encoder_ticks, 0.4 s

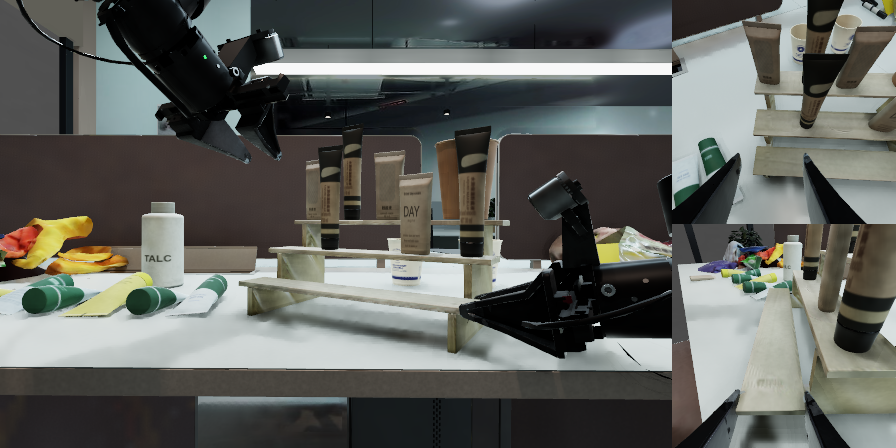R joints 8 120 18 89 -49 -10, 317 -134 39, 54 83 -17, 84 -55 -1, 49. L joints -27 87 66 -10 1 3, 414 95 197, 73 -40 -55, -48 -88 -1, 44. Camera -38 -5 116, 100 2 0, 2 -100 0
2141,3410,2253,3064,1485,1929,49,1735,3036,2794,1931,2056,2080,44

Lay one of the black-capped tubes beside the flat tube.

2141,3410,2253,3064,1485,1929,42,1695,3067,2775,2055,2035,2065,43
